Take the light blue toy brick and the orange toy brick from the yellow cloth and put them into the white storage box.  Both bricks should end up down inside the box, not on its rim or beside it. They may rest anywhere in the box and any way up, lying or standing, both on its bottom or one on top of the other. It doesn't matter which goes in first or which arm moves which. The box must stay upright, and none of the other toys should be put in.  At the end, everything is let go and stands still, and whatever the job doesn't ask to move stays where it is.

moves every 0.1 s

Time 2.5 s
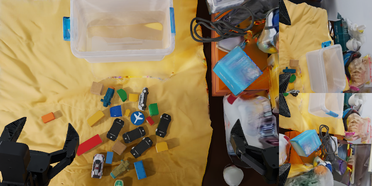C579 R563695277489558580599499515095e578624146 L448697275510558581599503486095e440626144

L498506500497497499500
L496513500494495499500
L493518503490492498490e493518515
L492522505488489497490e492525522
L491522507488490498484
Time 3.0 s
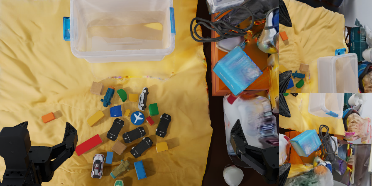C579 R563695277489558580599499515095e578624146 L445708274501572570600498500088e440633150

L491523507487489497488
L489524507487488497486
L489523509488488498491e510532539
L489524508487488498487e508529542
L487525507486488498491
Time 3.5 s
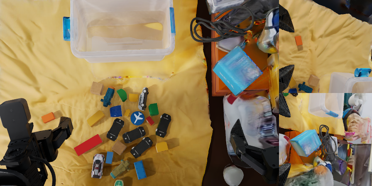C579 R563695277489558580599499515095e578624146 L440722274492588547598497521069e446648167

L489524508487488497487
L489524508488488497491
L489521506490490498490
L490519505491492498493
L494513503493494499493
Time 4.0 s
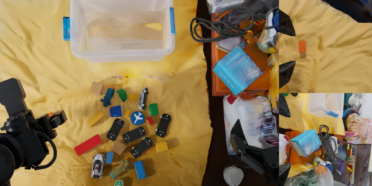C579 R563695277489558580599499515095e578624146 L435733275489596527592500538055e447656185

L496509504495496499500
L499505502498498499500
L499501502e496500502
hold
hold
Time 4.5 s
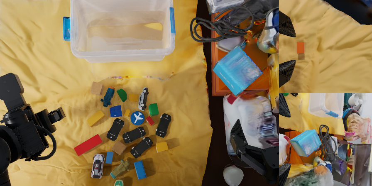C579 R563695277489558580599499515095e578624146 L435735276489596524591500541052e446657188

hold
hold
L499509500
L498517501499499500500
L498519501
L499517504500499500500e479498501
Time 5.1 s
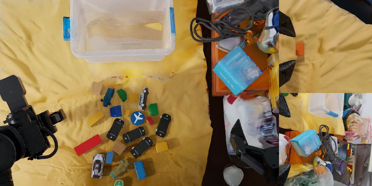C579 R563695277489558580599499515095e578624146 L434741276489597523590500543052e444657189

L498515506e475497502
L497517501
L500515501
L500512504
L499506505500500500465e485498504
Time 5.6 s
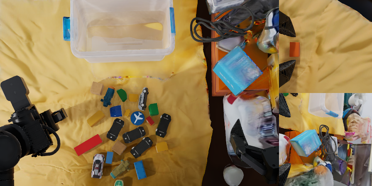C579 R563695277489558580599499515095e578624146 L433748277489597523590501543052e438656190

L500501503500500500465e487498502
L498499502500501501472
L501499502500500500487
L500499502501500500487
L500499502501500500487
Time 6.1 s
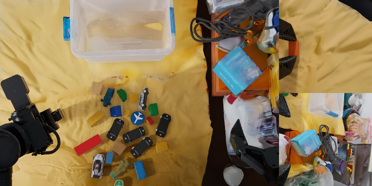C579 R563695277489558580599499515095e578624146 L433748278489597523590500543031e434656190

L500488501
L500477500
L503464505501502500490
L505458507501503500490e489497501
L507460512502504500490e483497504
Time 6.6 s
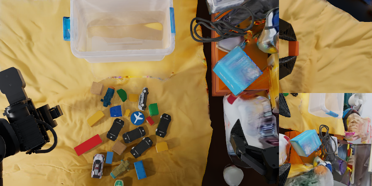C579 R563695277489558580599499515095e578624146 L435734279490597523592500540031e433655190

L505467514503506501490
L508476512502506500490
L505482510502504500490
L501490507e485496503
L500496503e485495500
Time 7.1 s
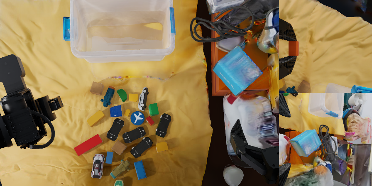C579 R563695277489558580599499515095e578624146 L438724283491596526594499534031e429655193

hold
L501501498
hold
hold
L505492507501501500490
L510484515501503501490
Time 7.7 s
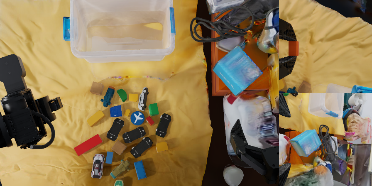C579 R563695277489558580599499515095e578624146 L438723284491596526595501532031e427654195

L519473529503506501490e491500527
L525468538504507500490e487498535
L525469542505508501490
L528471545505508501490
L531474547504507500490e498495549
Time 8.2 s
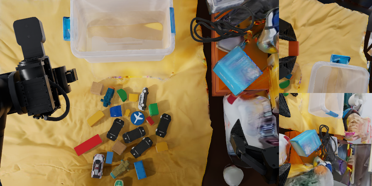C579 R563695277489558580599499515095e578624146 L449710299492594532598500522031e426655210

L533477549504507500490e497491551
L529483550504506502490
L533487550503506501490
L535497549502506500490e513486549
L534504550502505500490e512483547
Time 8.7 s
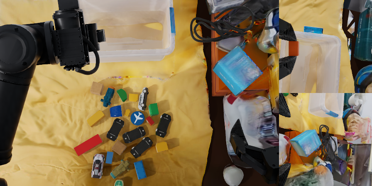C579 R563695277489558580599499515095e578624146 L467705325496593537599500511031e430649235

L526521542501504501490
L524532536500504500490
L517545523498503500490
L511549517497502500490
L505549508496501501490
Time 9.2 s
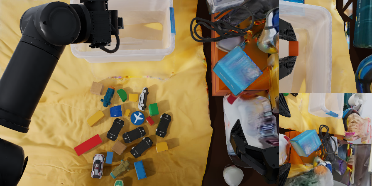C579 R563695277489558580599499515095e578624146 L476726338498593536600500505031e438644249

L503544505497500501490
L502535502498500500490
L500528500498500500490
L500520502e509491512
L501516502e508492511
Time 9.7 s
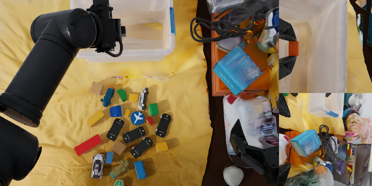C579 R563695277489558580599499515095e578624146 L477742339499595532600499506031e444640255

L499513503
L499513501
L502507501500500500516
L501502501500500500516
L502499503500500500513
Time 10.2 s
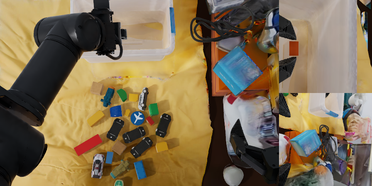C579 R563695277489558580599499515095e578624146 L476746339498595532600500506040e446639256

L502499503500500500506
L502498503
L501498502
L501499501
hold
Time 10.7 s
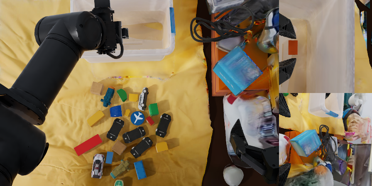C579 R563695277489558580599499515095e578624146 L477746339498595532600500506045e447639257

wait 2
L500487500
L500474500
L501458500504500500500
L500449497506500500500
L503446490506501499500
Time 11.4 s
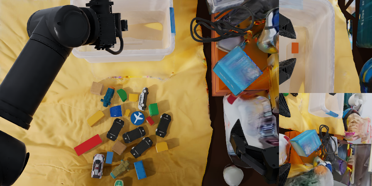C579 R563695277489558580599499515095e578624146 L477727339497593537600501506045e438643250

L504445485506500499500
L508451473504499499500
L510458463502498499500
L512473451500498499500
L513484444498498499500e492514465
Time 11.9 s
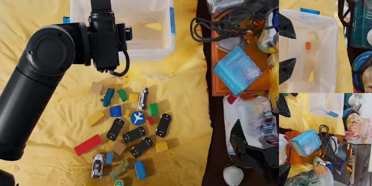C579 R563695277489558580599499515095e578624146 L481705322496591541600500510045e431649237

L515497438495497499500e492512464
L515503439495497499500
L516509438494498498500
L512511439495499501500
L513512442495499501500
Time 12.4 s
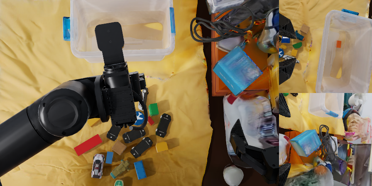C579 R563695277489558580599499515095e578624146 L488707293496595532598498518045e416645232

L513514441495500501500
L512518442495499500500
L512520442494499500500
L512524442493498499500
L513526444494498499500
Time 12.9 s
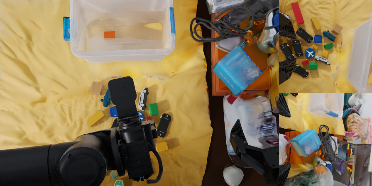C579 R563695277489558580599499515095e578624146 L494717266495597524598499522045e413642234

L514530444494497499500
L513533443493497499500
L510529452493498499500
L508526460494498500500
L506519473497498500500
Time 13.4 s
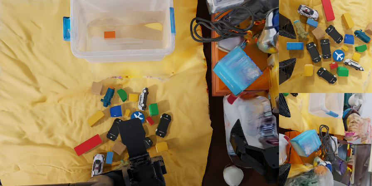C579 R563695277489558580599499515095e578624146 L499729246495599516596500527045e418649224

L505514478497499499500
L502507487e502501499
L501503494
hold
hold
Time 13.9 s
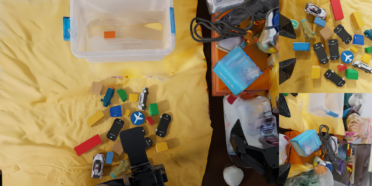C579 R563695277489558580599499515095e578624146 L500733241496599514596500527045e419650222

hold
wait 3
L498509498
L497518496
L495522495
L497520495
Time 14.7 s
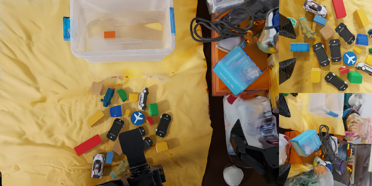C579 R563695277489558580599499515095e578624146 L499738240497599514596499527045e420650222

L497519498
L498519499
L498517499
L499515499
L499509498499500501464
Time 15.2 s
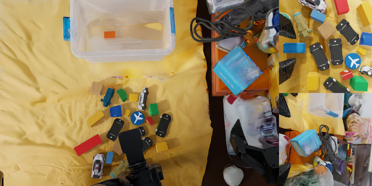C579 R563695277489558580599499515095e578624146 L498747241496599514596500528042e422651221

L499503497499500501464
L500500497500500500472
L500500498500500500488
L500500497499500500488
L500500497499501500488
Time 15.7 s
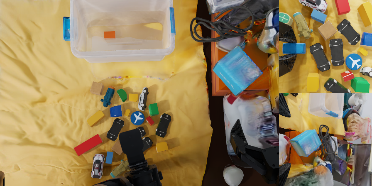C579 R563695277489558580599499515095e578624146 L498748241496599513596500528022e422652221

L500490499
L500481500
L500469508
L498461516502501500490
L498463527504502500490
